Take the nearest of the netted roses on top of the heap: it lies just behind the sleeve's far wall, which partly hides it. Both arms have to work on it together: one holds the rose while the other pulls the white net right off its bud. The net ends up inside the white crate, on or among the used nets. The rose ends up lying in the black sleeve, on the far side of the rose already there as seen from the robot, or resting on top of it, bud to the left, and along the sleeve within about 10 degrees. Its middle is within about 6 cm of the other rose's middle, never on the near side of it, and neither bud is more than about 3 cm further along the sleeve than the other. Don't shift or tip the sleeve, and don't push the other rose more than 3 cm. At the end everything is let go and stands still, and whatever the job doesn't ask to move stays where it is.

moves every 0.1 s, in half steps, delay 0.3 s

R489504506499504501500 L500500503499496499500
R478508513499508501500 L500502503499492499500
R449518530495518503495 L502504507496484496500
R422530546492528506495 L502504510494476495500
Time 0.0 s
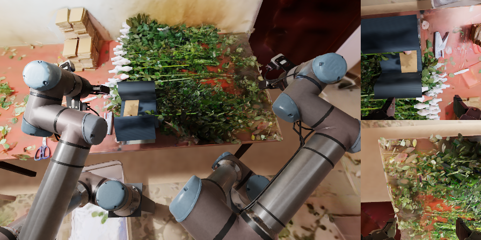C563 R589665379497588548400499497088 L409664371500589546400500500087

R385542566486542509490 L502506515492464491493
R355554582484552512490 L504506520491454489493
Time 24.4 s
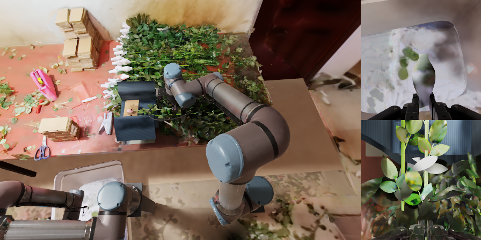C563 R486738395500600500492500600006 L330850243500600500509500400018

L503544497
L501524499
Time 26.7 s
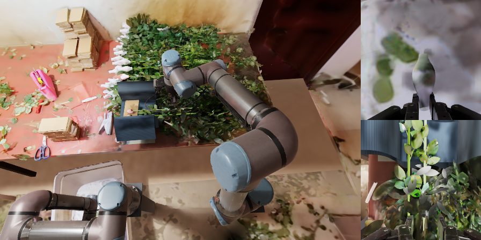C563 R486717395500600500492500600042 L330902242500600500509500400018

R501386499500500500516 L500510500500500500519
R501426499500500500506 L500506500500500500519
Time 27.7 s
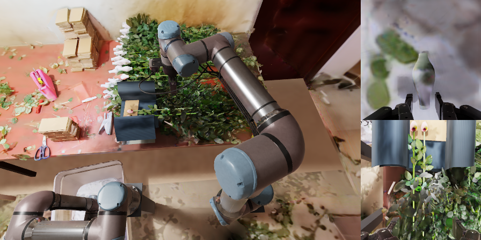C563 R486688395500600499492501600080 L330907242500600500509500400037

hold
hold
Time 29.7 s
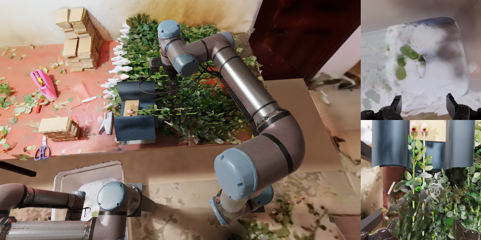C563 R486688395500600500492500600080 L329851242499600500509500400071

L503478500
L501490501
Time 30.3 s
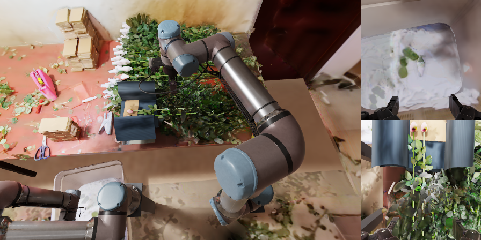C563 R486688395500600500492500600080 L330839242500600500509500400078

hold
hold
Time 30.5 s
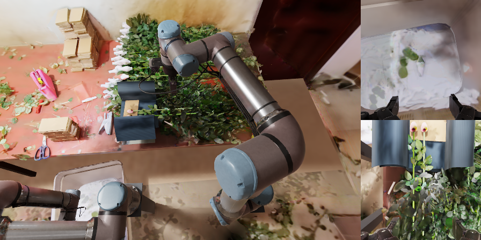C563 R486688395500600500492500600080 L330839242501600500509500400078

hold
hold
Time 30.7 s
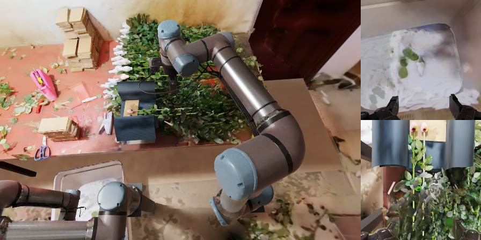C563 R486688395500600500492500600080 L330839242501600500509500400078

hold
hold
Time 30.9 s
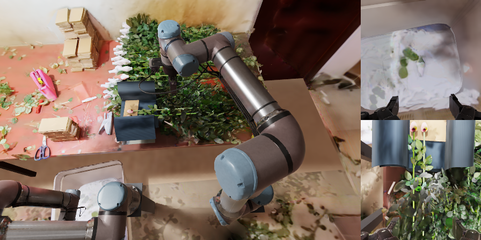C563 R486688395500600500492500600080 L330839242501600500509500400078

hold
hold
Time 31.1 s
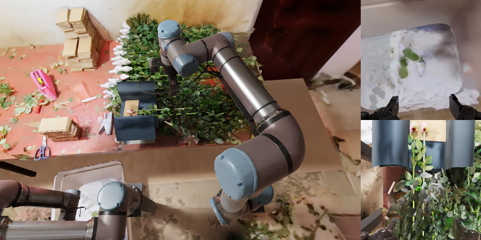C563 R486688395500600500492500600080 L330839242501600500509500400078

hold
hold
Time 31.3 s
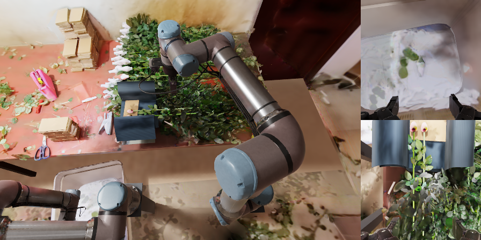C563 R486688395500600500492500600080 L330839242501600500509500400078

hold
hold
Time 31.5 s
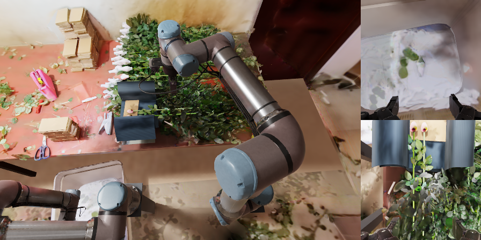C563 R486688395500600500492500600080 L330839242501600500509500400078

done
